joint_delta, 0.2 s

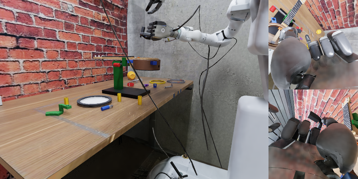R joints -39 -68 -39 -144 -123 2 10, 498 -8 361, 99 0 12, 5 -94 -35, 2, tips -55 -157 223, -57 -167 223, -30 -140 134, -6 -137 139, 10 -146 127. L joints -37 46 56 -120 20 -47 -56, 454 2 488, 73 23 -65, 24 -97 -7, 32, tips -60 150 218, -59 193 219, -28 153 120, -7 157 116, 12 161 110. Camera 28 820 242, 52 -83 -22, -85 -53 0

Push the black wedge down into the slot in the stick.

R561502504503472552447498i500501500m500500500 L500500500500500500500501t500500500
